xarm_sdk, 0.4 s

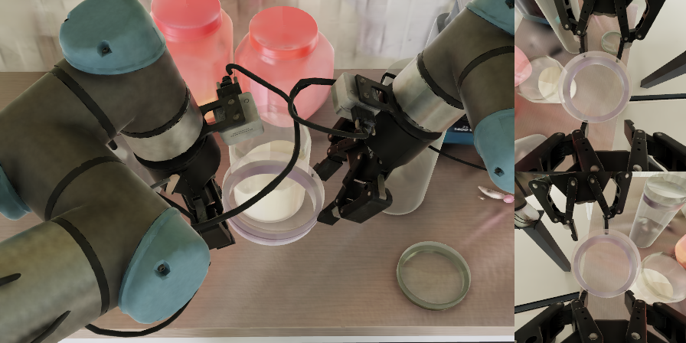R 493 -79 184, -4 51 -86, 100 5 -1, 61. L 457 47 191, 6 -24 -97, -97 -22 0, 60. Camera 12 0 861, 61 0 -79, -1 -100 -1
right.set_servo_cartesian([493.4, -79.1, 183.7, -179.1, -30.5, 92.4])
right.set_gripper_position(589)
left.set_servo_cartesian([457.0, 46.6, 190.9, -179.7, -14.0, -77.1])
left.set_gripper_position(578)

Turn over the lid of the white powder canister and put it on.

right.set_servo_cartesian([520.2, -76.3, 193.2, -179.8, -19.7, 90.7])
right.set_gripper_position(582)
left.set_servo_cartesian([486.6, 44.7, 196.0, -179.8, -15.5, -79.6])
left.set_gripper_position(579)
